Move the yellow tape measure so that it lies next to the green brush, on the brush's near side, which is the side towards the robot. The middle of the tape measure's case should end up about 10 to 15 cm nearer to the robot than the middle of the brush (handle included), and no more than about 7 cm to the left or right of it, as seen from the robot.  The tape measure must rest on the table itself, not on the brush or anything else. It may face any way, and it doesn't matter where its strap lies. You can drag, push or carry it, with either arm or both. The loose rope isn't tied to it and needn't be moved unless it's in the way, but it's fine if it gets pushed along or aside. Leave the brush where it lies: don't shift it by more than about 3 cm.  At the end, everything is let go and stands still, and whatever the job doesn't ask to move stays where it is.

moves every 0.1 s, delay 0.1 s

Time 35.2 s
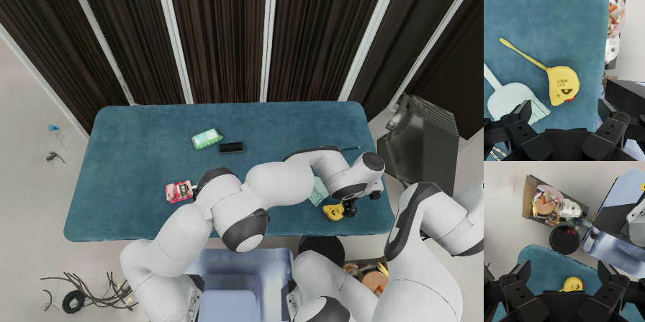C561 R634728306497600498410496456085e544644233 L598772351500600499505499400085e494666309

hold
hold
hold
hold
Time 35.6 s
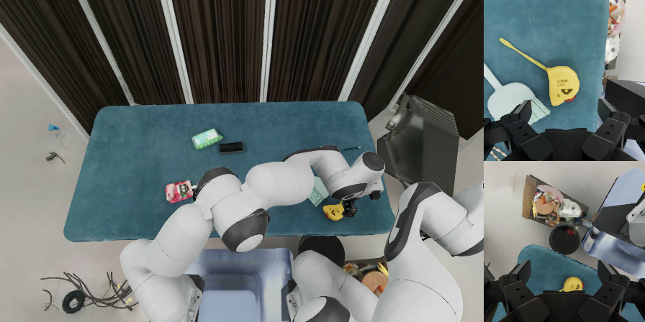C561 R634728306497600498410496456085e544644233 L598772351500600499505499400085e494666309

hold
hold
hold
hold
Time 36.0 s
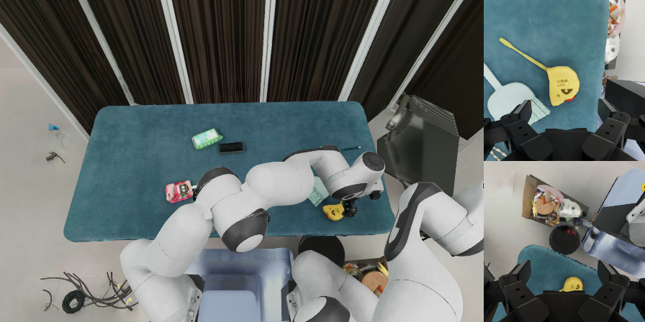C561 R634728306497600498410496456085e544644233 L598772351500600499505499400085e494666309

hold
hold
hold
hold
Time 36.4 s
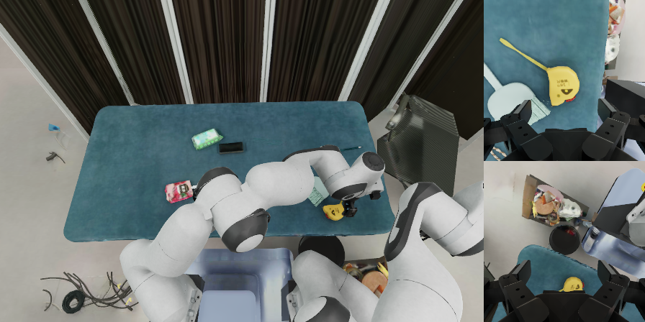C561 R634728306497600498410496456085e544644233 L598772351500600499505499400085e494666309

done
